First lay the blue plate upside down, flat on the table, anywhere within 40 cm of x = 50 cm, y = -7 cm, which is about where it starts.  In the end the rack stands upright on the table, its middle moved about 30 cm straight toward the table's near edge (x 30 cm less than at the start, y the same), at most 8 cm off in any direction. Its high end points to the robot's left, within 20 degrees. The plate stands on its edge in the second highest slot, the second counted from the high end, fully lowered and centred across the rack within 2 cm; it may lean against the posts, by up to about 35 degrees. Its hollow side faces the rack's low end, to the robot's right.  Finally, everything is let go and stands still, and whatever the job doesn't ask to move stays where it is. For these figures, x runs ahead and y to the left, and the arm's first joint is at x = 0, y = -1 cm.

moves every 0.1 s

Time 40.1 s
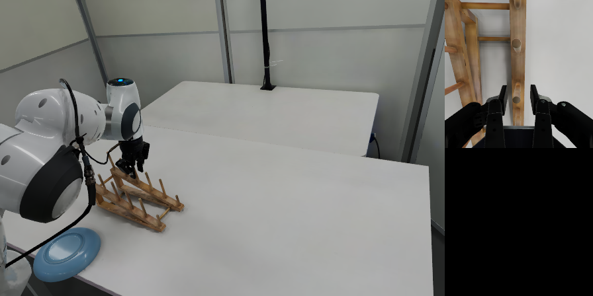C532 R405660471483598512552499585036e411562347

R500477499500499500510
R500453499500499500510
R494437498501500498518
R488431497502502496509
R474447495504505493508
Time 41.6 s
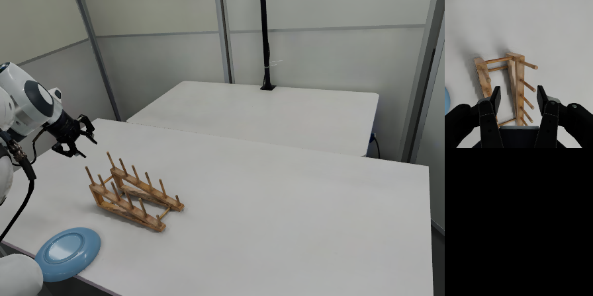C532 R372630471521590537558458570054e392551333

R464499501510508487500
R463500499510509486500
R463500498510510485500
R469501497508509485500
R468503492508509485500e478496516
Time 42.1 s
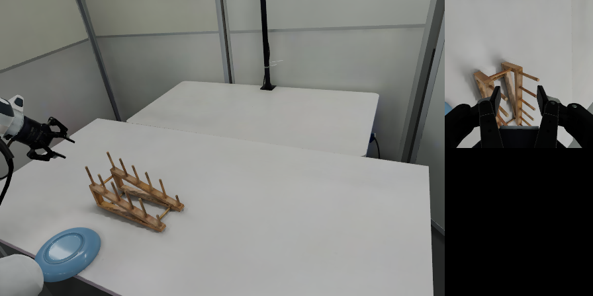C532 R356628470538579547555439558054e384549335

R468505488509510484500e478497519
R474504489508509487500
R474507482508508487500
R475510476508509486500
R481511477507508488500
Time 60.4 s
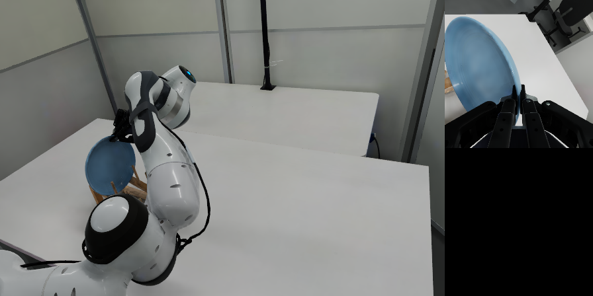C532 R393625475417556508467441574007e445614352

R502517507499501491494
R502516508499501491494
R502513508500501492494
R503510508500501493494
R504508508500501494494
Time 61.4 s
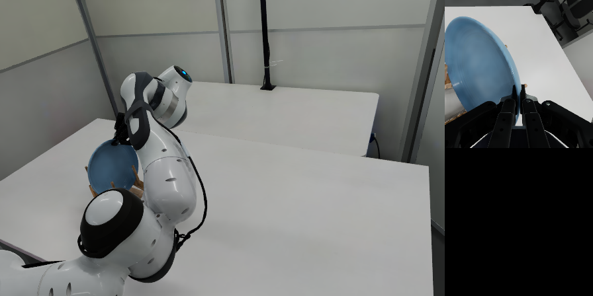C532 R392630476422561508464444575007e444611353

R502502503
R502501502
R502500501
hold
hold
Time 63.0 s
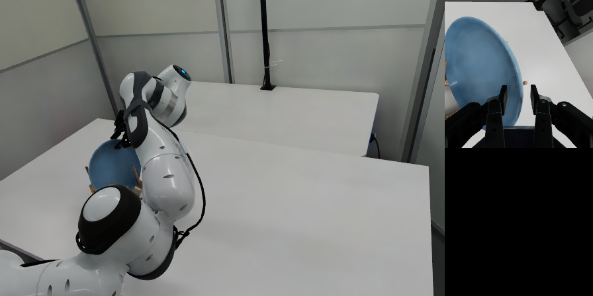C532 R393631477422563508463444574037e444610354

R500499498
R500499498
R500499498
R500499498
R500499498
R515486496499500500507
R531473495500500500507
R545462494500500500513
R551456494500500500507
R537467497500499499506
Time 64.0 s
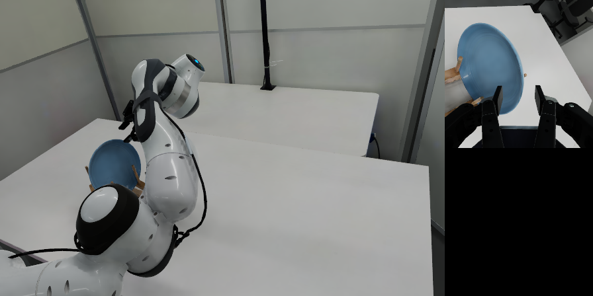C532 R405621474421561509465444576049e443608354

R521480500
R507491503501498497500
R501497503501497498500
R500500502501498498500
R502501501
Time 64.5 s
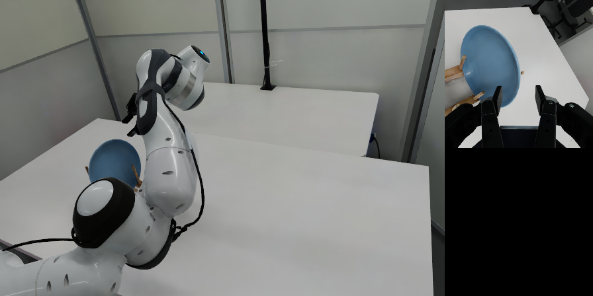C532 R408617475422561509465444575050e442606356

R503501500
R503501499
R502501499
hold
hold
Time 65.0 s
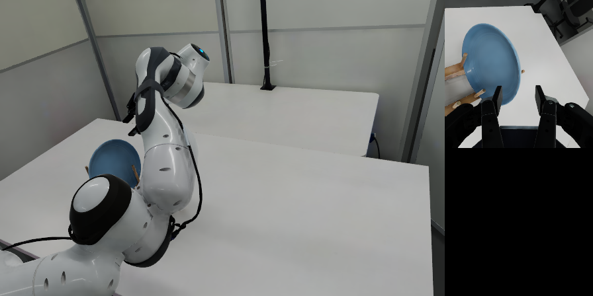C532 R408617475423563508463444575050e441605356

hold
hold
hold
hold
hold
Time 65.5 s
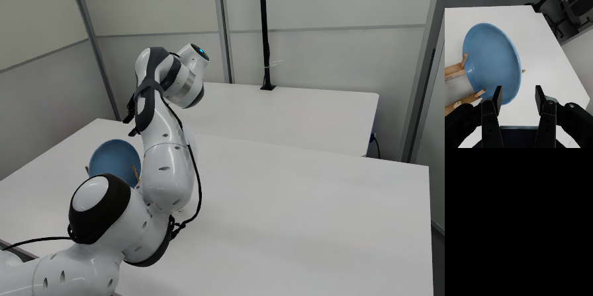C532 R409618475423563508463445575050e441604356

hold
hold
hold
hold
hold
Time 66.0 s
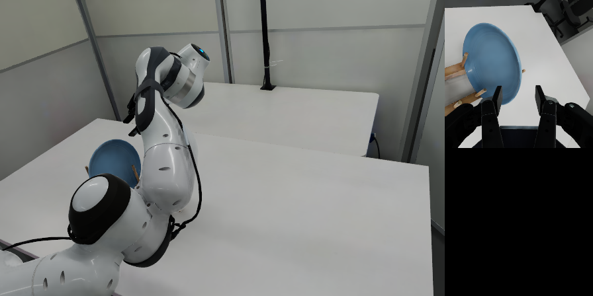C532 R409618475423563508463445575050e441604356

hold
hold
hold
hold
hold
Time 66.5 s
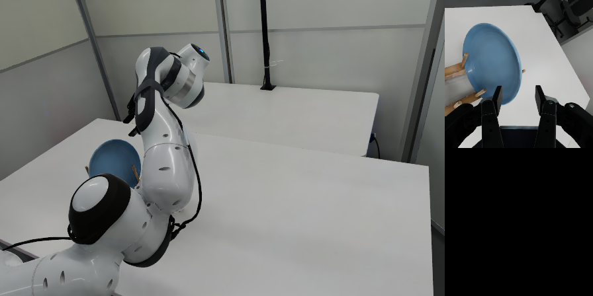C532 R409618475423563508463445575050e441604356

done
